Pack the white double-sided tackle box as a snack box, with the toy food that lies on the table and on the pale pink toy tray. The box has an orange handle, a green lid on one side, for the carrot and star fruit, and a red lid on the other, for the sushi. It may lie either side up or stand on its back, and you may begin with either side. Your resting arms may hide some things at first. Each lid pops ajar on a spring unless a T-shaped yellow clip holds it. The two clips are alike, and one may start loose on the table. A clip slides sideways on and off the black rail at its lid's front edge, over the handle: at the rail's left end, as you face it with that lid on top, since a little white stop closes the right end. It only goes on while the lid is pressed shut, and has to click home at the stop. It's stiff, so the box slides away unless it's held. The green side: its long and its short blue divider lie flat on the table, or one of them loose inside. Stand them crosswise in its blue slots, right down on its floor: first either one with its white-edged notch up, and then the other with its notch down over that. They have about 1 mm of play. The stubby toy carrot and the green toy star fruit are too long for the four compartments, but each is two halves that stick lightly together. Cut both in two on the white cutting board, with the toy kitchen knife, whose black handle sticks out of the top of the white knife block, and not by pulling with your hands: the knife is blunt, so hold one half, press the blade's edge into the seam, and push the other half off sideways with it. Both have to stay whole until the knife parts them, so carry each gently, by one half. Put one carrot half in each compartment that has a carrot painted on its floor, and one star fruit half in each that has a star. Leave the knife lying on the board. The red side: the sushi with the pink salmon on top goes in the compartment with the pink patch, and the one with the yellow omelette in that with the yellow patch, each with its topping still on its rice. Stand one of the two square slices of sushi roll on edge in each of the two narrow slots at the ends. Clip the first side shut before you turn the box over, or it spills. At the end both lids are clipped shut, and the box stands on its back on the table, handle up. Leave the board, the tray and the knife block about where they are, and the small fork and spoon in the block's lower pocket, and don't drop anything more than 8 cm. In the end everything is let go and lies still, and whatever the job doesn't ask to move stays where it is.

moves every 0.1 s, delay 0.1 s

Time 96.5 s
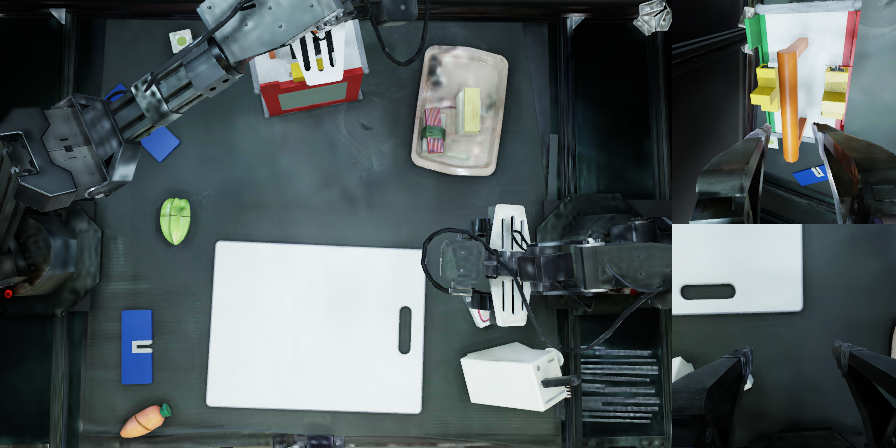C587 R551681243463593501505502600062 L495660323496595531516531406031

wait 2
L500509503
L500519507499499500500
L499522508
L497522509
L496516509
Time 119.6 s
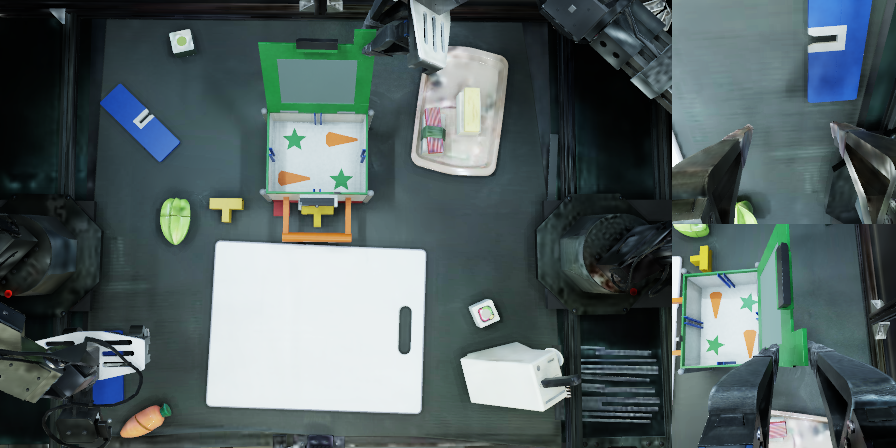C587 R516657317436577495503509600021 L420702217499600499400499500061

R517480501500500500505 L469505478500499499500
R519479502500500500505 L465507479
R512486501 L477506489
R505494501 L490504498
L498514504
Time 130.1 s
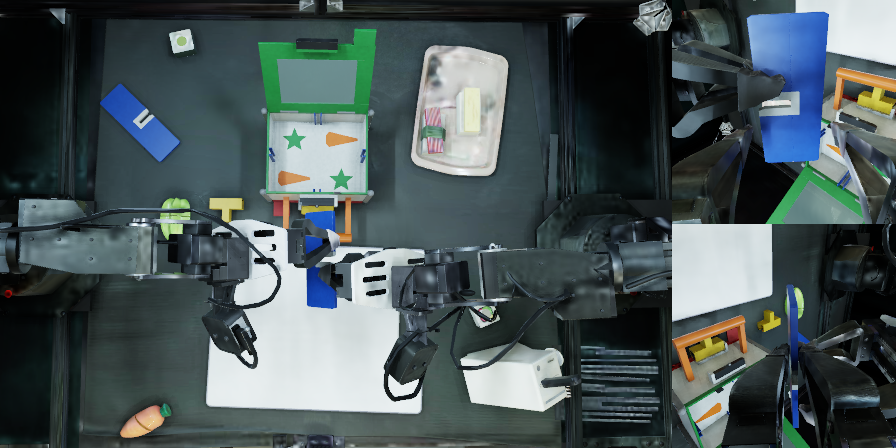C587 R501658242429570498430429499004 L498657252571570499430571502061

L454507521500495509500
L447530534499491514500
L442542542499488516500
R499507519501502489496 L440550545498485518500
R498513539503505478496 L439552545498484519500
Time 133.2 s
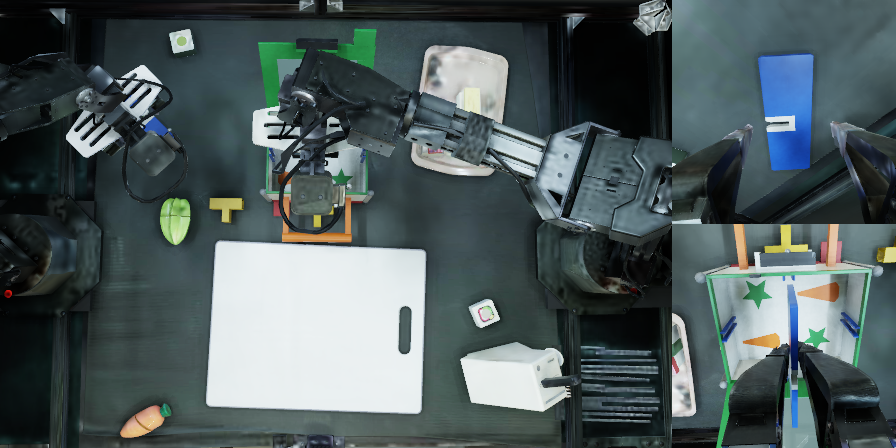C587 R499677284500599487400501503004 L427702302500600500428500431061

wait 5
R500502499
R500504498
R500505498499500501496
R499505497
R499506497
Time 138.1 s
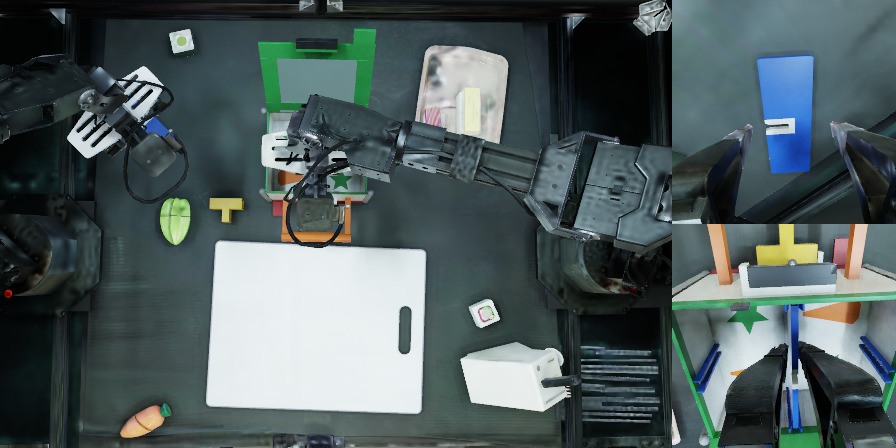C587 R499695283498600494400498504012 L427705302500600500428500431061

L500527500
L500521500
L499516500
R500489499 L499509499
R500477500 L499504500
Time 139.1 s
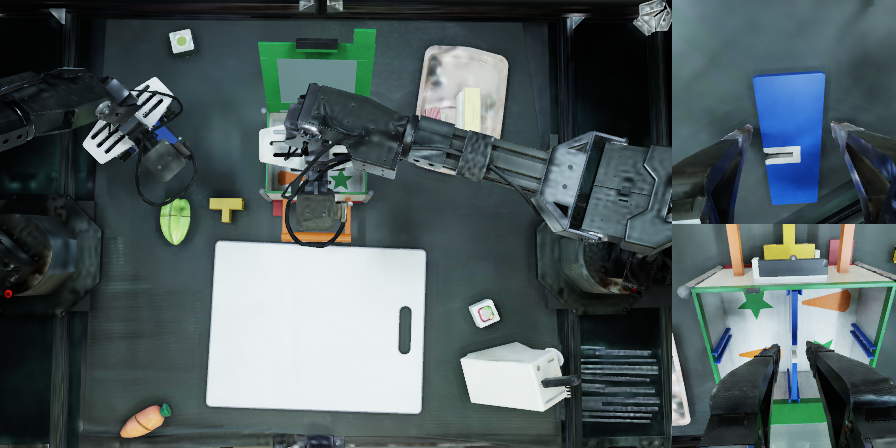C587 R499686283500600494400500503020 L427714302500600500427500431062

R497493501 L499503500
R497494501 L499503500
R497494501 L499503500
R498495501 L499503500500499500474
R499497501 L499503500500499500474
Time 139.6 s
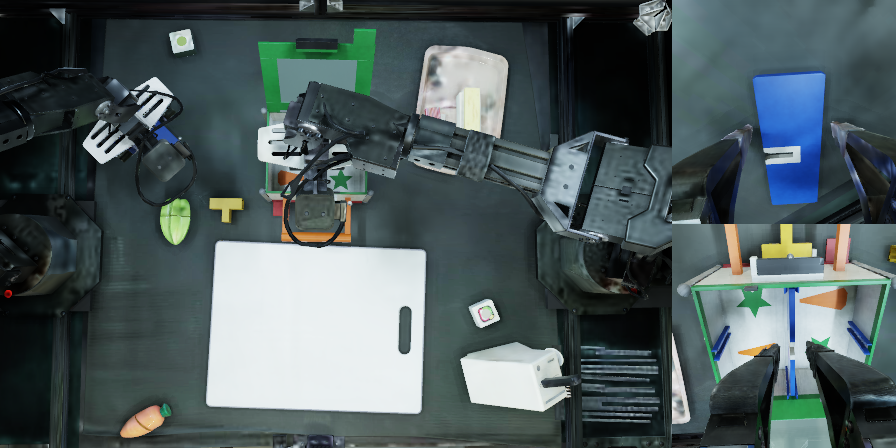C587 R499685283499600494400499503020 L427714302500600500427500431057

L499503500500499500484
L499503500500499500487
L499503500500499500487
L499504500499499500487
L499503500
L499503500
L499503500
L499503500
L499503500
L499503500
L499503500
L499503500
L499503500
L499503500
L499503500
R504486481503501507500 L500489500
R508473463506502515500 L500475500
R511460442507500525500 L512457495505489493490
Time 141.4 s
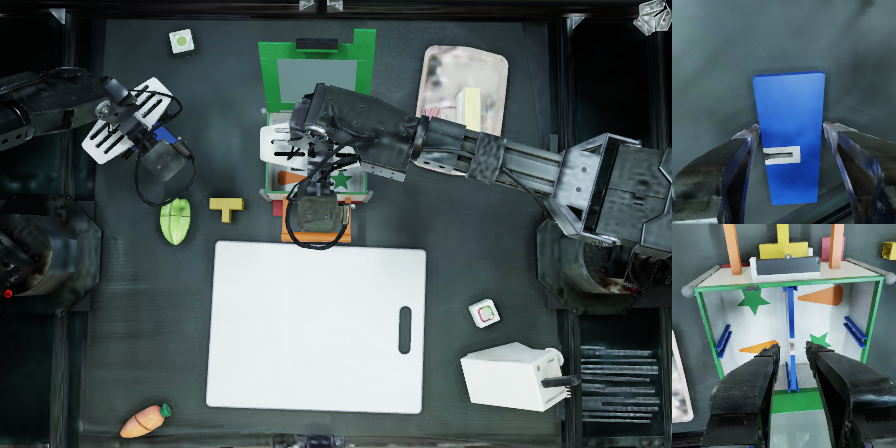C587 R499681281493600497400493506020 L427713301500600498428499431049

R514458431507498530500 L524446490511479486490
R516456428504497534507 L538441482511470477490
R516456429501496535507 L542441475509466472490
R515462437497495532505 L543442473502463469490
R513468443495494529500 L543441473498464466490
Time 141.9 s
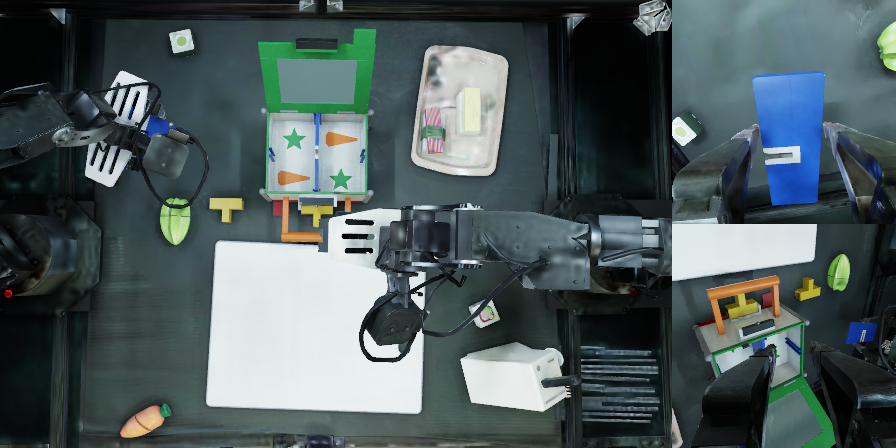C587 R505657251445584503416445503026 L438690294524596514467522408049

R507486466496496517500 L543441474491464466490
R502502485498498506500 L546439474487465465490
R499512497 L549443473480467468490
R498513501 L551447473476469470490
R498513501 L553458470471471475490
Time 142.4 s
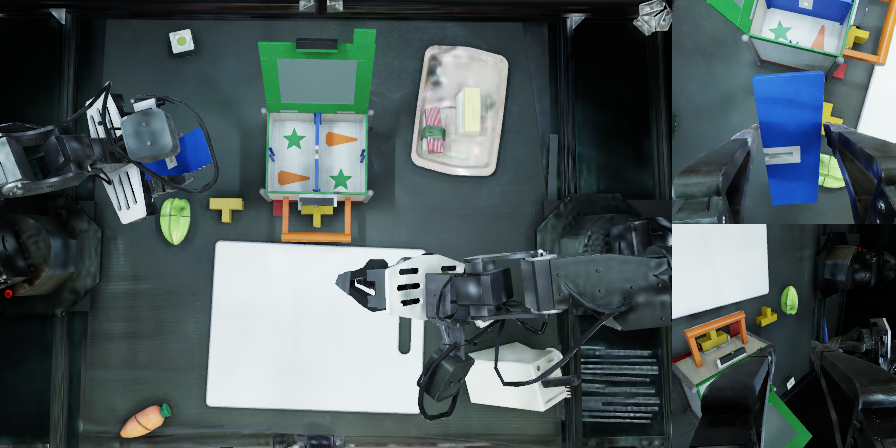C587 R508648240428569497431428501027 L456667281556580520532501405049

R499514501 L555466467468472479490
R499512501 L559478463465472484490
R498508501 L561486460464473487490
R499505500 L563493459463473491490
R500502501 L564498459463473493490
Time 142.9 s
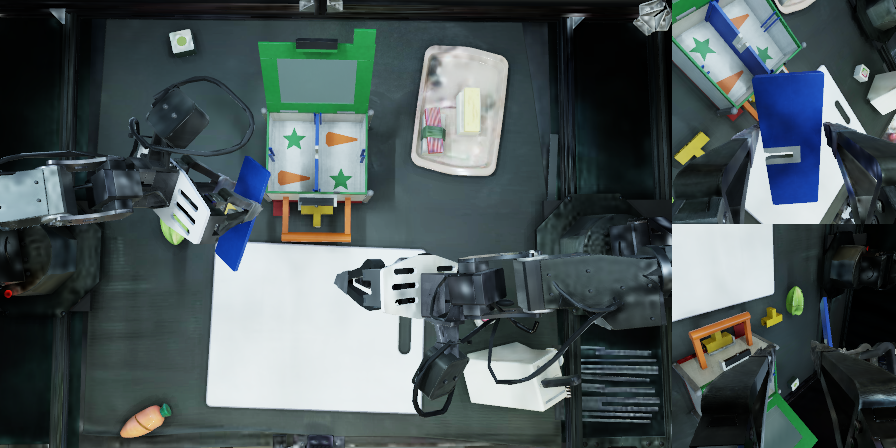C587 R507651240429571497429429502027 L479659265568573508565445447049

L558500464467476495490
L551499467472479496490
L532495482484488496490
L516493491494496497490
L508490499500500497490
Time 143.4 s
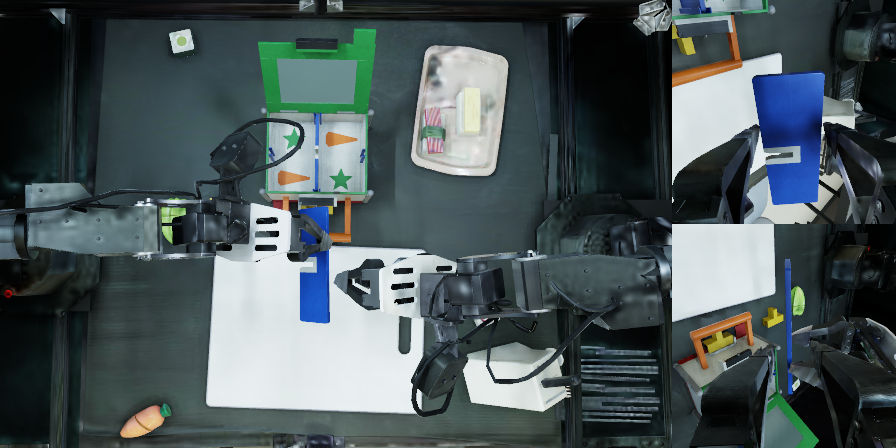C587 R507651240430571497429430502027 L498662251569573499573431498049

L506490501501500497490
L505491501501500497490
L504492501
L504493501
L503494501
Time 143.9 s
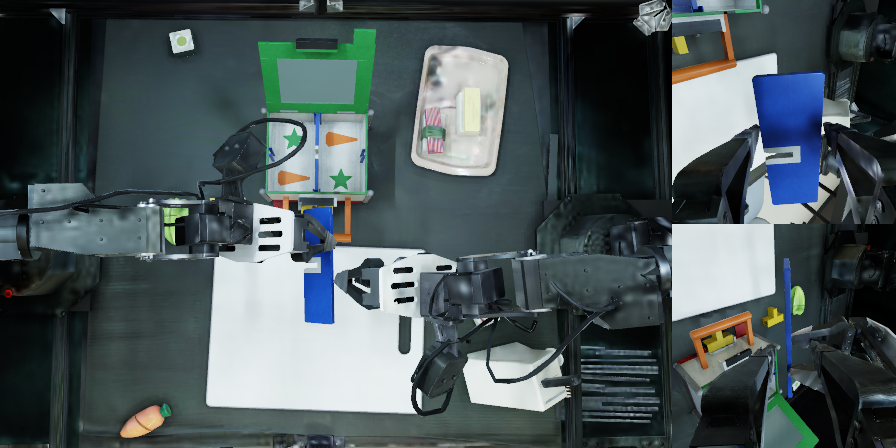C587 R507651240430571498429430502027 L499661251570572499571430499049

L501497501
hold
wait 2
R494506500499499500500
R488512500499498501500
R485515500
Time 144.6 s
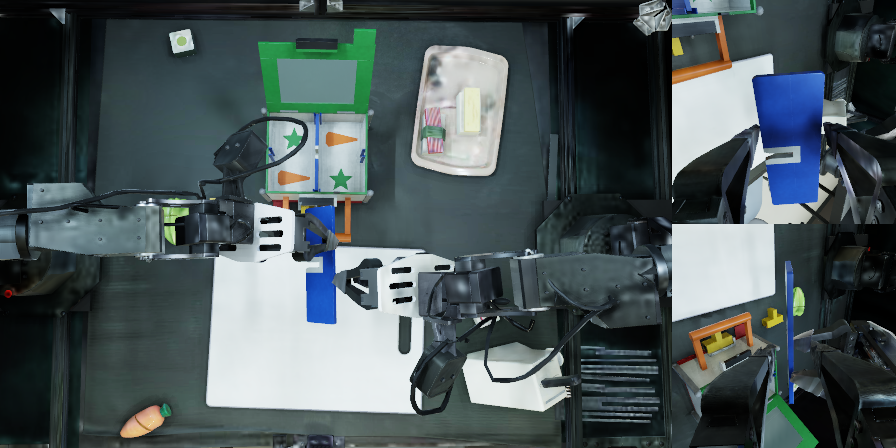C587 R506653240429571496429429501027 L500660251571571499571429498049

R485516499
R487512498
R490511499
R493505499
R496501499
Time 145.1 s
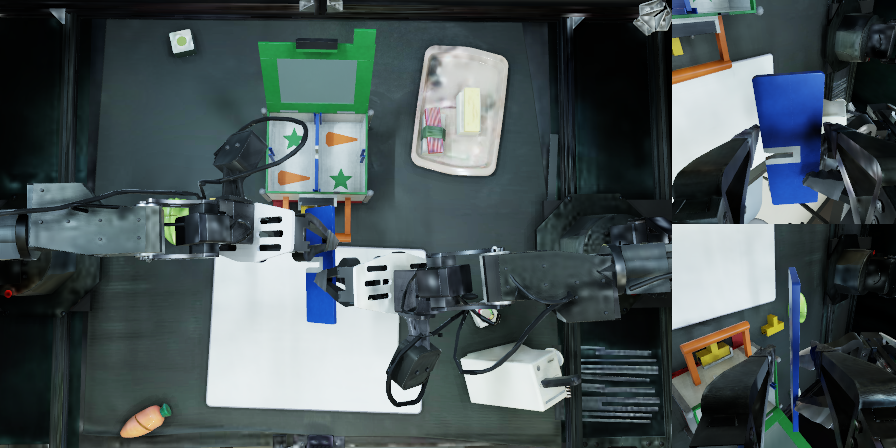C587 R501658240429571496429429501027 L500660251571571499571429498049

R498498500
R499498500
R498497500
R498497499
R499498499500500500473
R499498499500500500473
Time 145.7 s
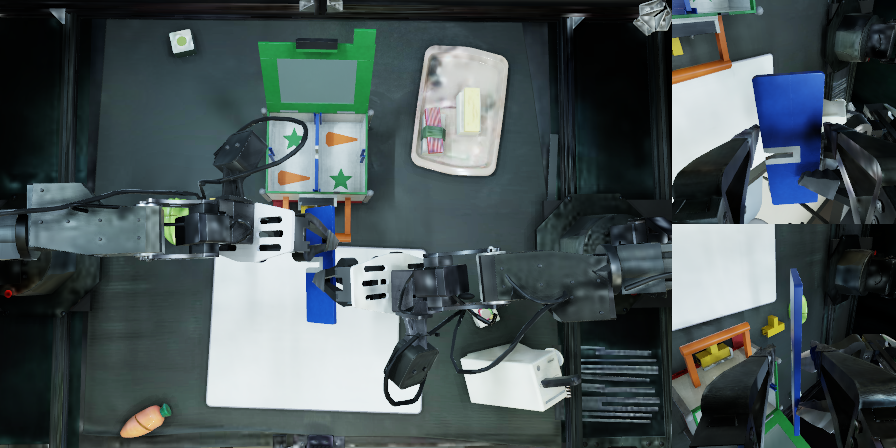C587 R501659240430571496429430501020 L500660251571571499571429498049

R499498500499500500486
hold
hold
hold
hold
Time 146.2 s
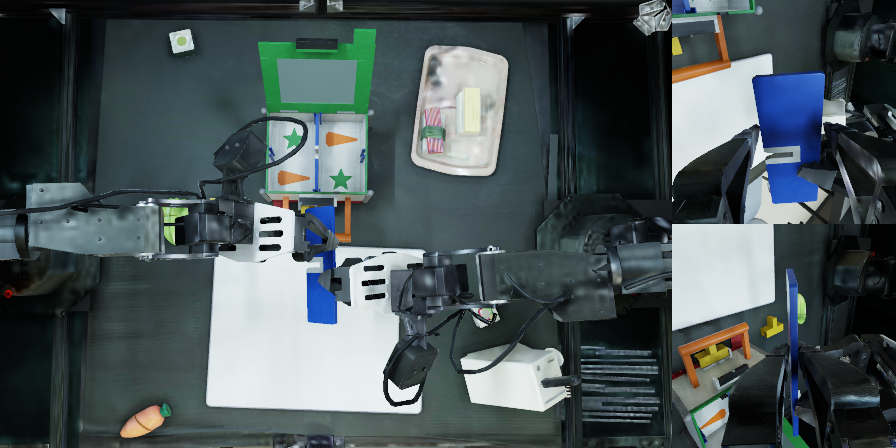C587 R501658240429571495429429501004 L500660251571571499571429499049

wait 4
L500500500500500500514
L500501500500500500513
L500501499500500500510
hold
hold
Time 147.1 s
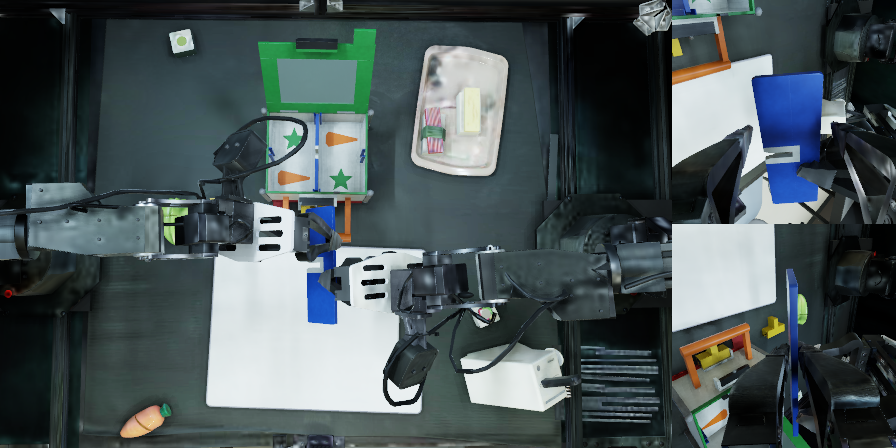C587 R501658240430571495429430502004 L500660251571571499571429498061

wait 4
L488490500
L477479500
L465485489500502504500
L458499479501504508500
R498503511494509495496 L452518463503507514500
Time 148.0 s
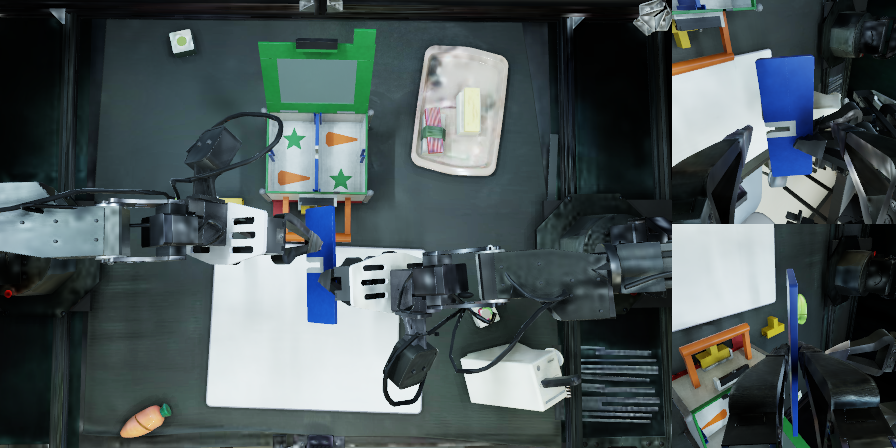C587 R501658240430571495429430502004 L492654249570571499571430498061

R496508522488518490496 L448529453505509517500
R494511537483530484496 L446537449508512518500
R494513546480536481496 L445538449510514517500
R494514549479540480496 L445537452513515516500
R494514550479542480496 L445537453515516516500
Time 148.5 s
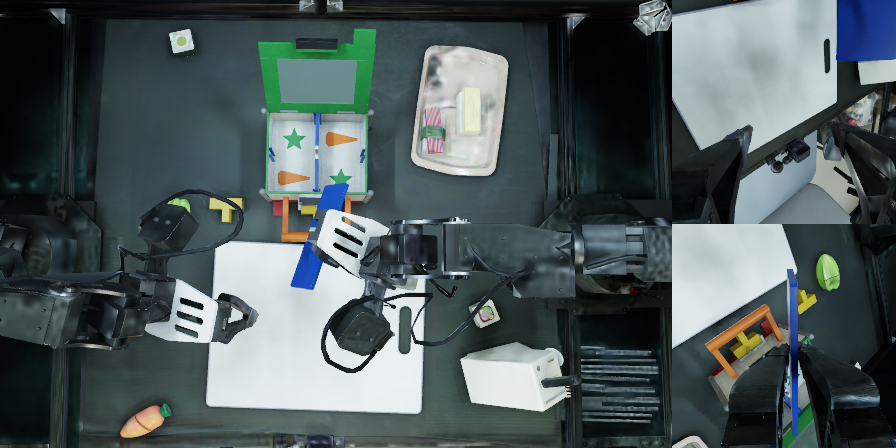C587 R499662252444583502426450545004 L470664228553585495583447480061

R495514549480543480496 L445536453519518514496
R495513548481543481496 L446537454522519512500
R495512547483544482496 L446538454525521509500
R495511547484544483496 L447537455527522507500
R497510541488537487496 L448536456529522502500
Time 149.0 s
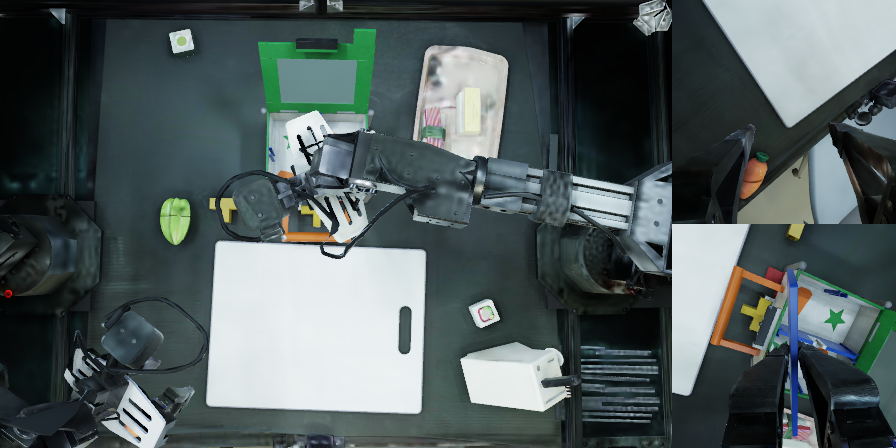C587 R496670274474596503469488594004 L446678204539592507578471445058

R498510535491530489496 L450534456530522498500
R500511523495517494496 L452530453529522492500
R502513515498508497496 L453529453528521487500
R502507505 L457526457523519485500
R501502501 L462523462518516484500
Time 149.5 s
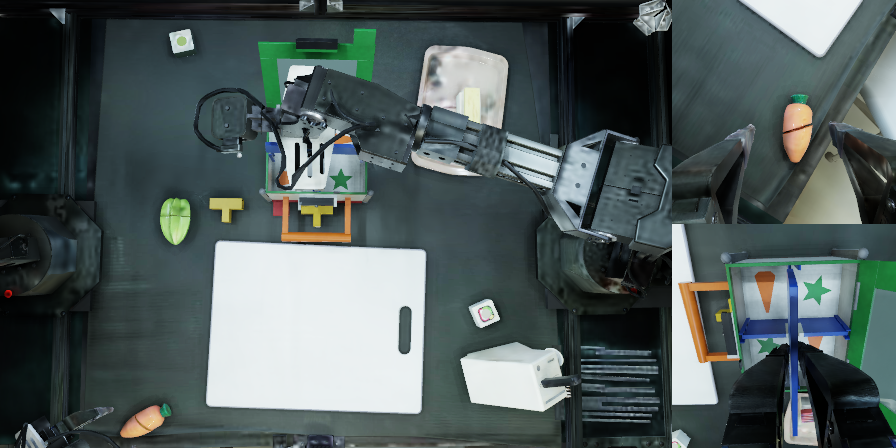C587 R495676286487599500503500600004 L422692183552581528553495415058

R502500499 L479513479511509489500
R503499499 L493505493506503494500
R503499499 L503500501503499497500
R503498498 L504500503502498498500
R503498499 L504500504502498498500
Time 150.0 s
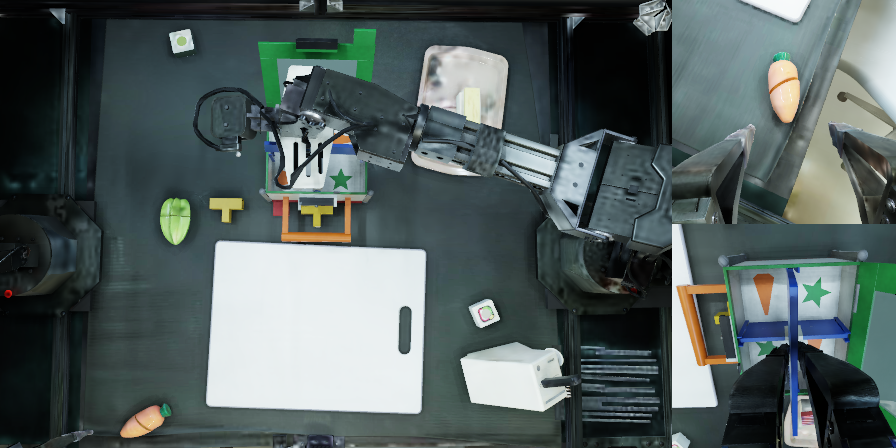C587 R495677287487599500503500600004 L414697175563572529542500409058

R502497500 L504499504
R501497500 L503499503
R501496499 L503500502
R501496500 L502500501
R500497499
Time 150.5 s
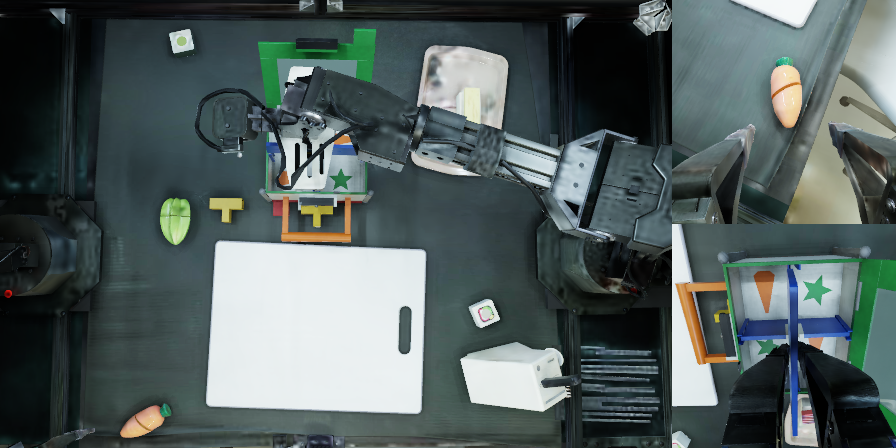C587 R496677286488599500503500600004 L415697175564570531543501410058

R500498500
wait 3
R499502502
R499503503
R498505504
R498506504
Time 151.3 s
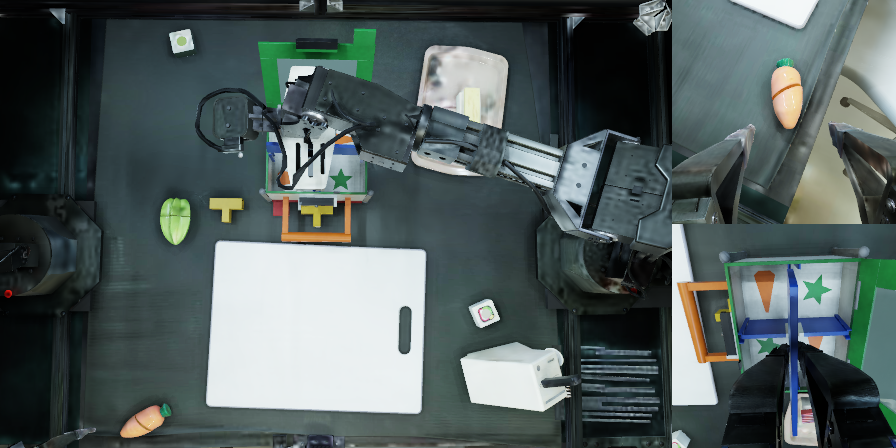C587 R496676286487599500503500600004 L415697176564570532543501410058

R498509504
R499511503
R500513502
R500514502
R501514501
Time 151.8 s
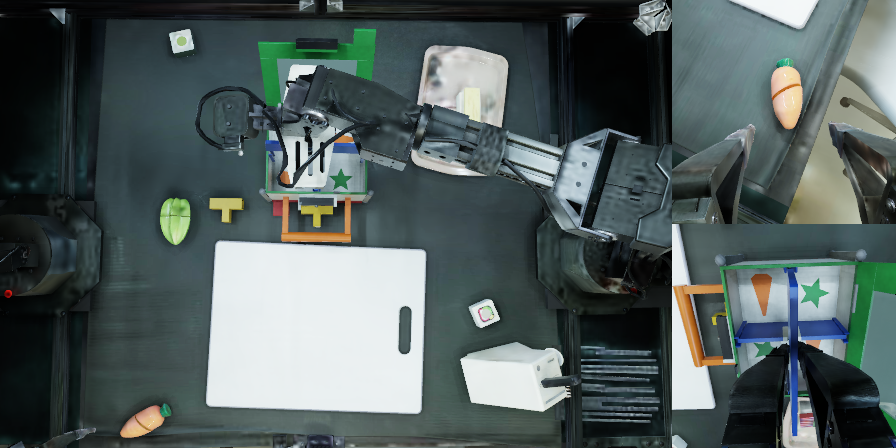C587 R495678287486599501503500600004 L415697176564570531543501410058

R501514502
R501513502500500497496
R500513501500500495496
R499513502499501493496
R497513501499501493496
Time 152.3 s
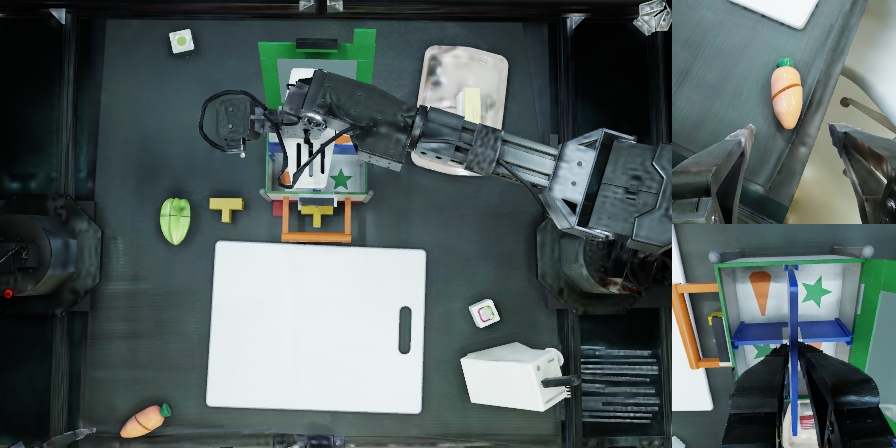C587 R496681287489599500503500600004 L415697176564570531543501410058

R497513501500501494496
R498514500500500496496
R499515500
R498515500
R499515500
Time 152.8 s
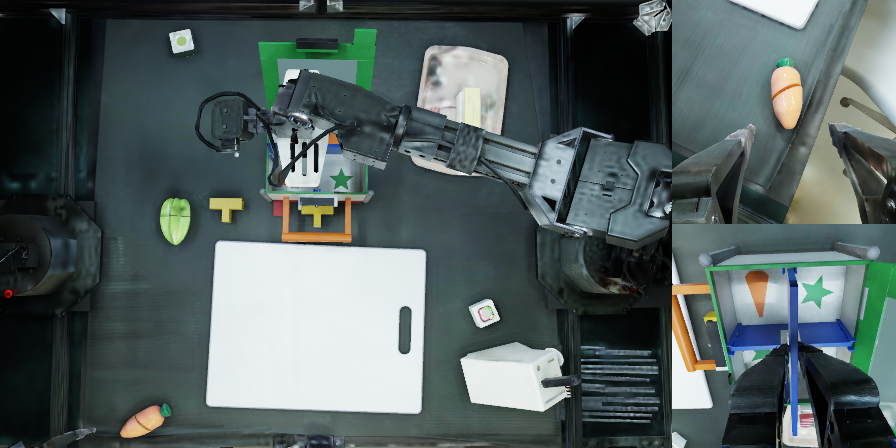C587 R496684288493600500504501600004 L415697176564570531543501410058

R500516500
R500516500
R500516500
R500517500
R500517500
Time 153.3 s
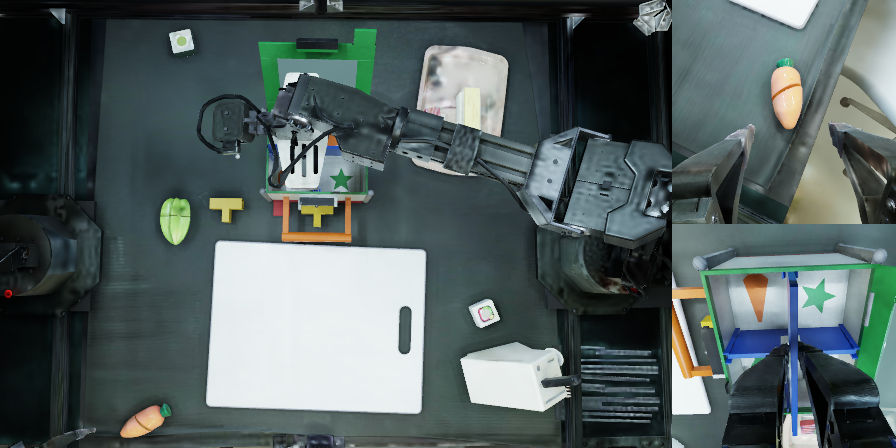C587 R495686288493600500504501600004 L415697176564570531543501410058

R500517499
R500517499
R500517499
R500516499
R500516499
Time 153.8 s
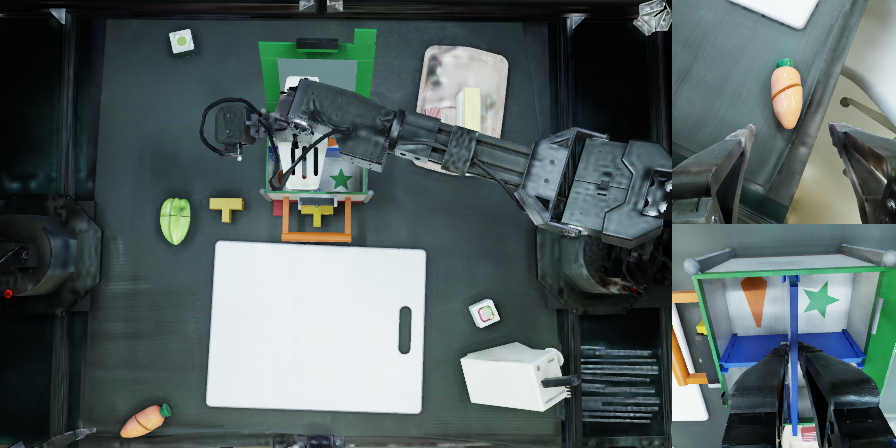C587 R495690288493600500504501600004 L415697176564570531543501410058

R500517499
R500517499
R500517499
R500517499
R500516499
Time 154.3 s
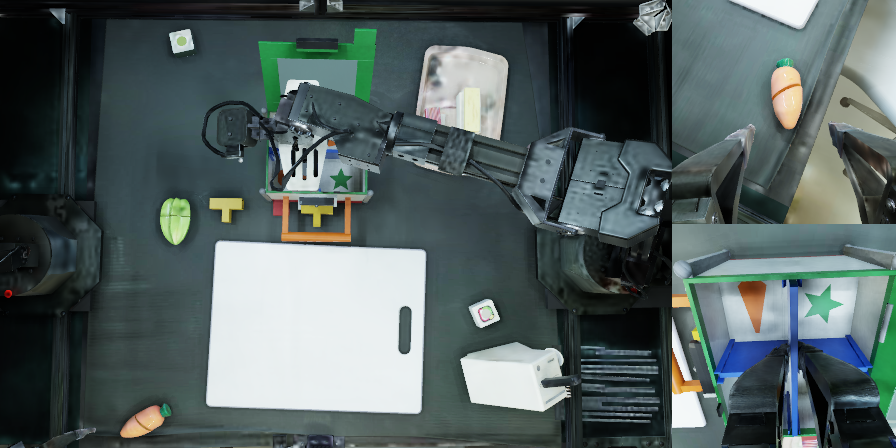C587 R495693288493600500504501600004 L415697176564570531543501410058

R500514499
R500512499
R500510499
R500510499
R500510499
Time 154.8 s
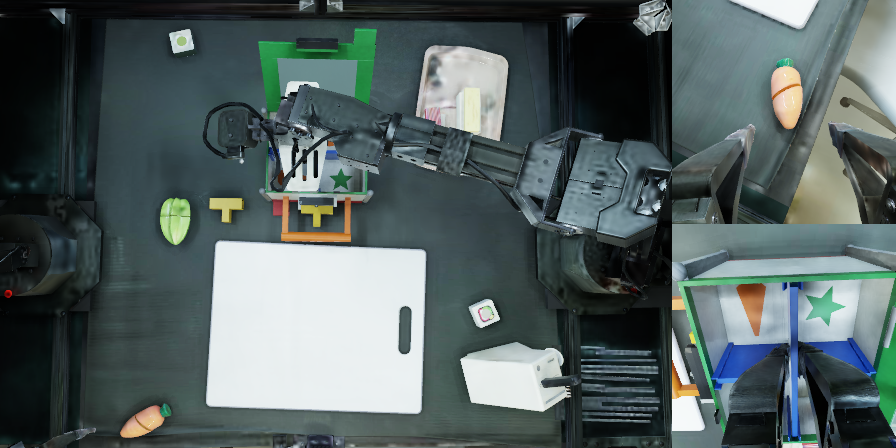C587 R495695288493600500504501600004 L415697176564570531543501410058

R500500500500500500496
R500500500
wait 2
R500500500500500500516 L504514502
R500500501500500500516 L509528503
R501501500500500500512 L515533507500499500500
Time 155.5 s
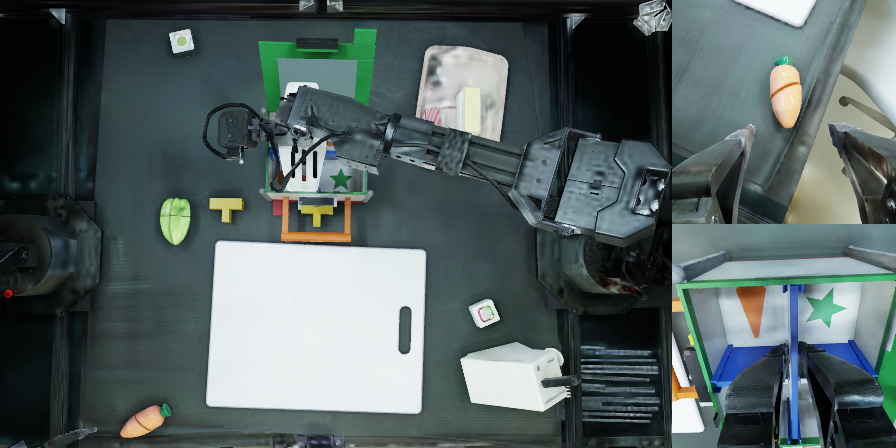C587 R495695288493600500504501600013 L415699175564570531543500410058

L519532510
L518524510
L514518509
R500481499 L508511506
R501464500 L504507504
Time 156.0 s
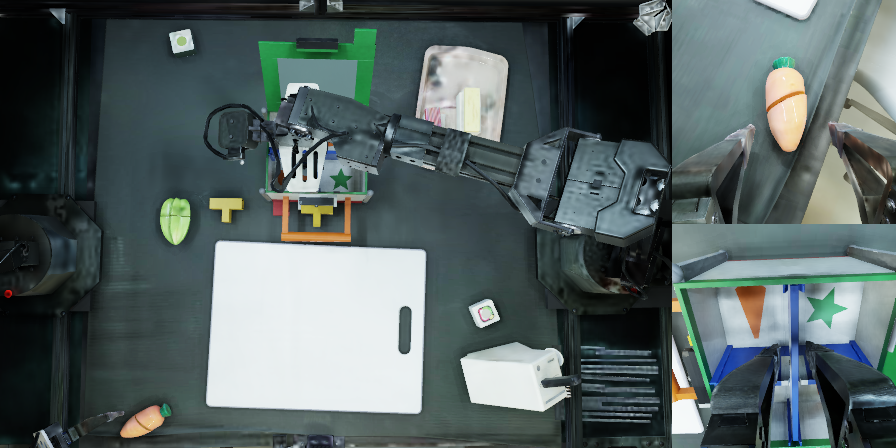C587 R496696288494600499504501600019 L421709178564571531544500410058

R513448496502506501500 L502504503
R526439492505511502500 L502503503
R541437487507515504500 L502503503
R552441482508517505500 L502502502
R555443479508517508506 L501502502501499500460
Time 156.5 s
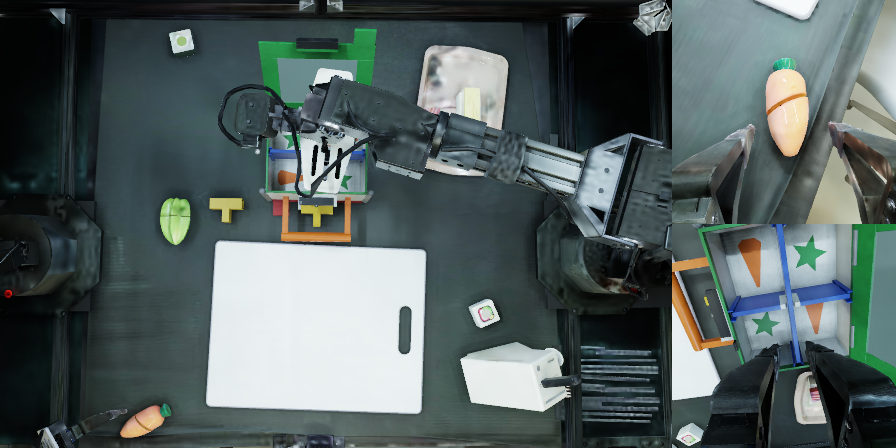C587 R506675285494600506518496598019 L422710179564571531544500410058

R556446478509517510506 L500501501501499500460
R556453475508516512505 L500500500500500500472
R556459472507514513500 L500499499500500500486
R557469467506510514500 L500499499500500500488
R557479462505508513500 L500499499500500500488
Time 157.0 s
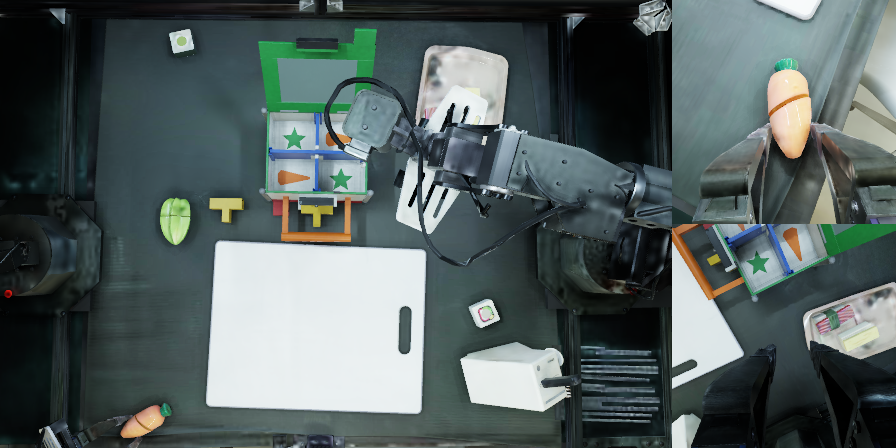C587 R532652274480596521544490589025 L422710179564570532544501410028

R556490456503502514500 L500499499500500500488
R555498453502498514500
R554503449499490517505
R554505448497484519505
R553506445490475523505
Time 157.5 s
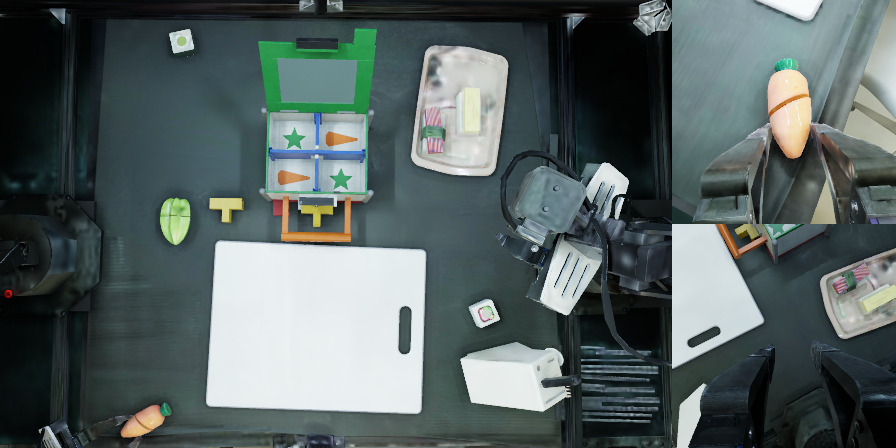C587 R558646253455587522545501589028 L422710179564570532544501410028

R550506445486468523500
R532506464489476515500
R522505471490476509500
R521504474489478508500
R512504482491484503500
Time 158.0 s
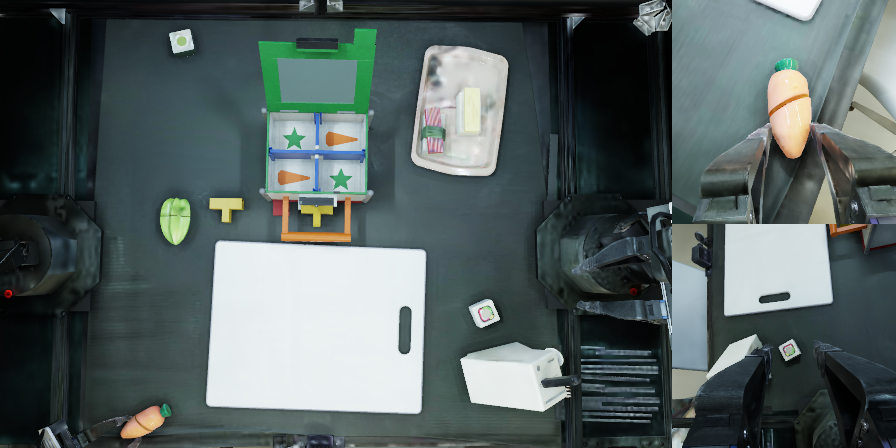C587 R577646235430570483504527596032 L422710179564570532544501410028

R514504478490479502500
R518504472489472504500
R529507460486461503500
R535511453484457499500
R530521449496467494500
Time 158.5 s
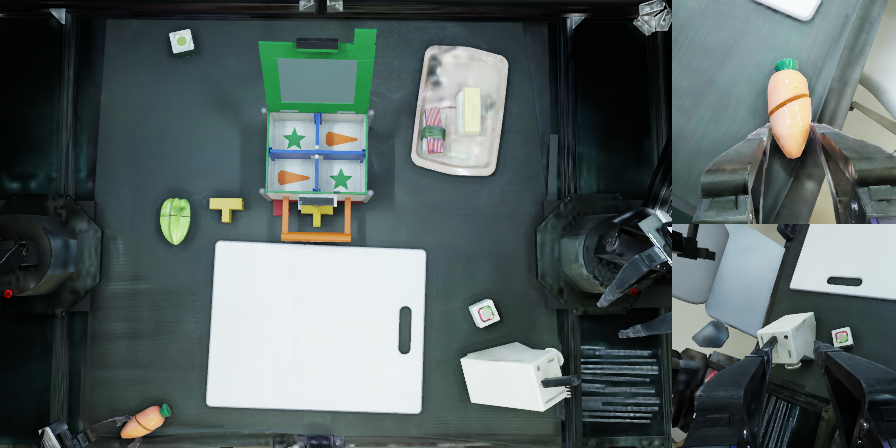C587 R589648222446555437461550577032 L422710179564570532544501410028

R523530450509479494500
R503544459526503497500
R489554463537516501500
R481555471540521504500
R478552477537521505500
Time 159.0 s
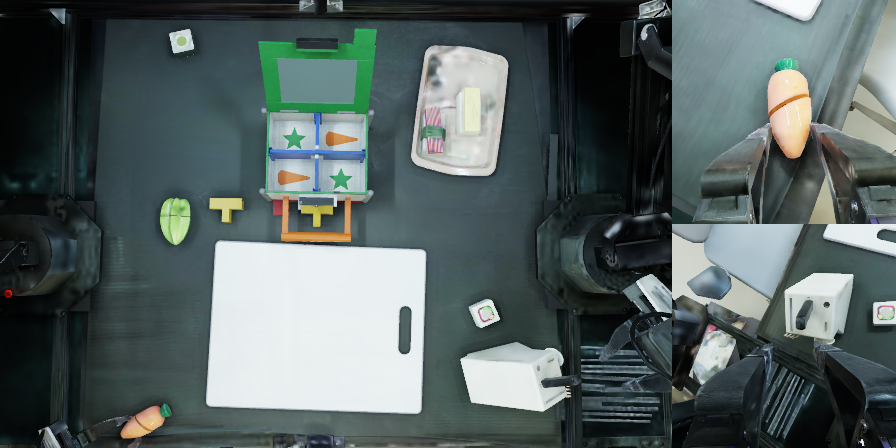C587 R592662207454573450461534585032 L422710179564570532544501410028

R485533486524513504500
R492514491512505502500
R496502495504501501500
R497499496
R498500496
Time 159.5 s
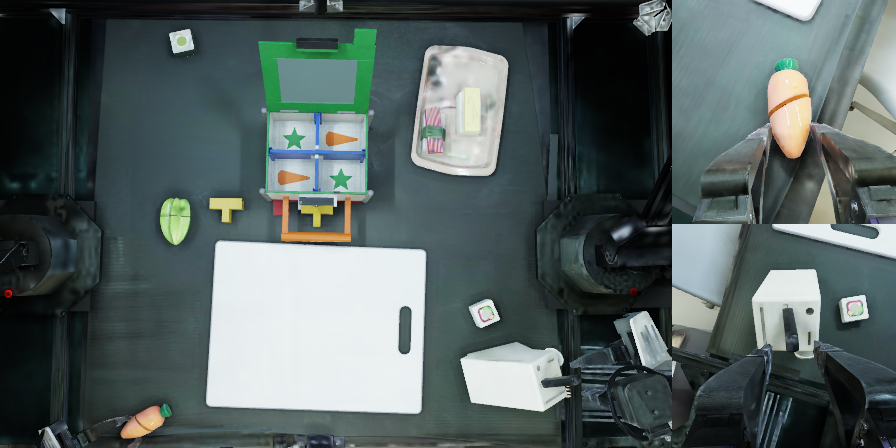C587 R588672203447582477473510596032 L422710179564570532544501410028

R498500496
R498500497
R499500498
hold
hold
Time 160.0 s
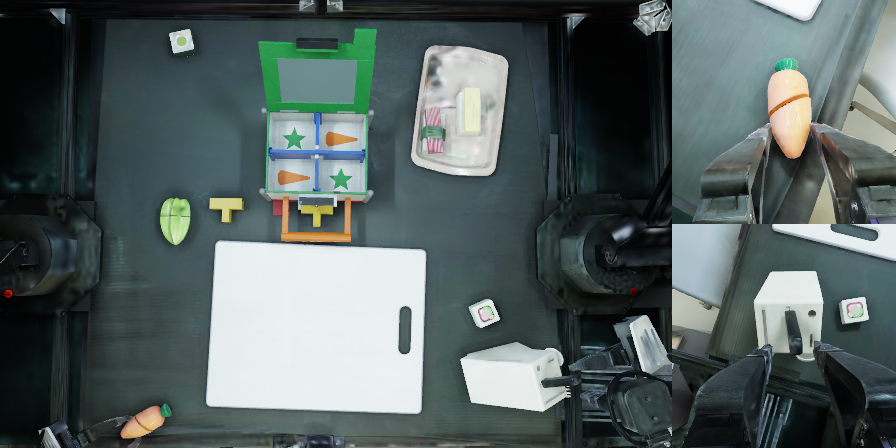C587 R587672202447582478473508596032 L422710179564570532544501410028

hold
hold
R495509498498499500500 L500493500
R489519497496498500500 L500485500
R487523498498498500500 L500477500
R488522498 L500472499
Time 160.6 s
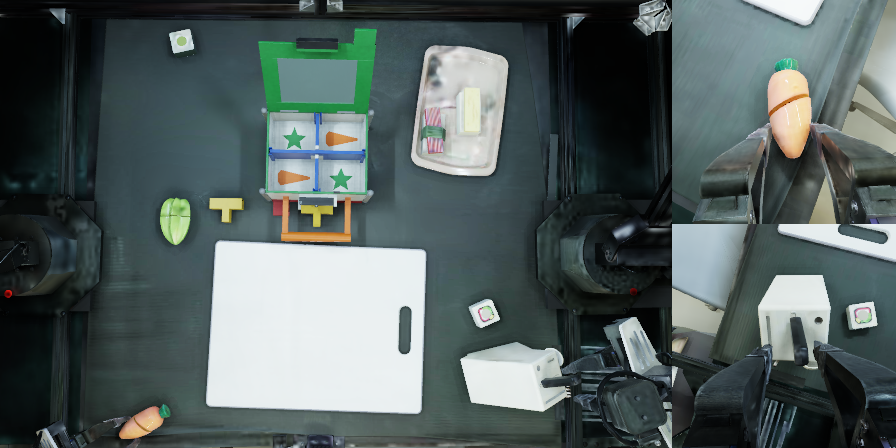C587 R585675200447581475472512595032 L422707179564570533544502410028

R491518499 L500480499
R494516500 L499490500
R497511502 L499496500
R500508502 L500497499
R500506503 L500498499
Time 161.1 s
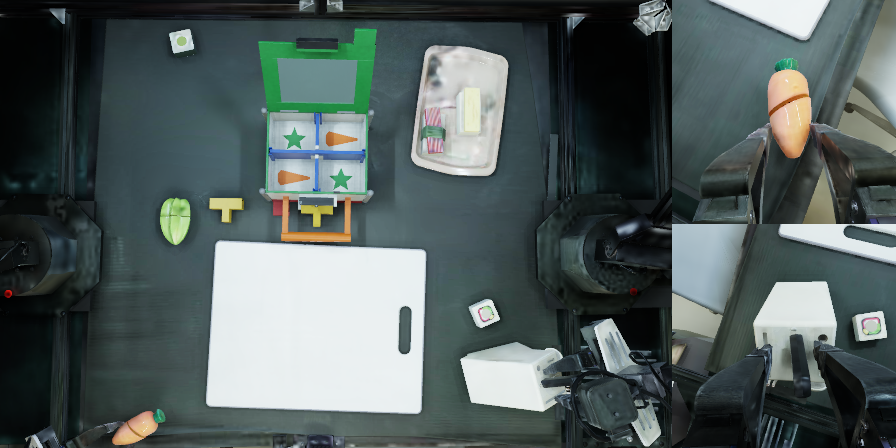C587 R582680199447581473472513595032 L422702179564570533544502410028

R500505503 L500498499
R501505503 L500499500
R501505504
R501504503501500500468
R500503502500500500468
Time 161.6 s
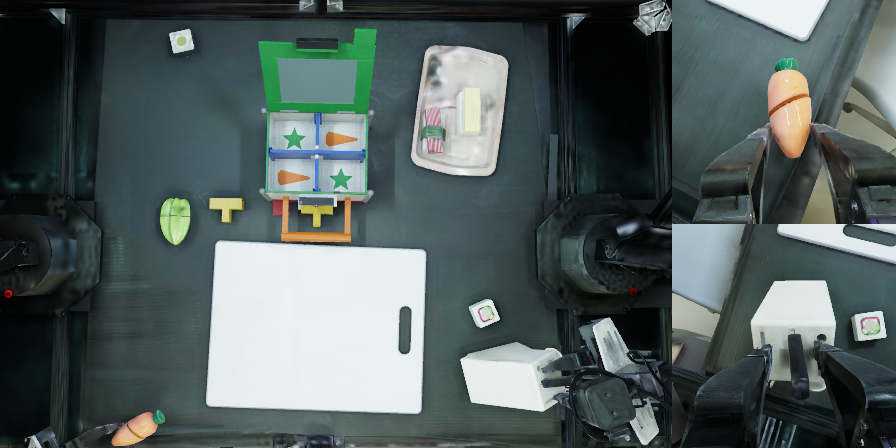C587 R582681200447581474471511595019 L422701179564570532544501410028

R500501501500500500482
R500501500500500499491
R501500500500500499491
R501500500499500499491
hold
